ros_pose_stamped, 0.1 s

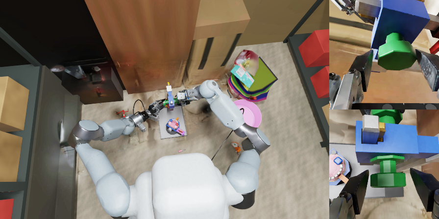R 537 -75 283, 19 52 -84, 97 5 25, 54. L 535 5 277, 52 -84 -13, -27 -1 -96, 53. Camera 51 38 1493, 34 -2 -94, -11 -99 -1
right_pose: {position: {x: 0.5369, y: -0.0750, z: 0.2832}, orientation: {x: -0.637, y: -0.716, z: -0.266, w: 0.106}}
right_gripper: {position: 0.0540}
left_pose: {position: {x: 0.5354, y: 0.0053, z: 0.2768}, orientation: {x: -0.288, y: 0.695, z: -0.650, w: 0.104}}
left_gripper: {position: 0.0533}

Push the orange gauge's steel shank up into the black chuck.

right_pose: {position: {x: 0.5372, y: -0.0852, z: 0.2891}, orientation: {x: -0.641, y: -0.714, z: -0.264, w: 0.102}}
right_gripper: {position: 0.0538}
left_pose: {position: {x: 0.5308, y: 0.0152, z: 0.2780}, orientation: {x: -0.289, y: 0.695, z: -0.650, w: 0.106}}
left_gripper: {position: 0.0545}
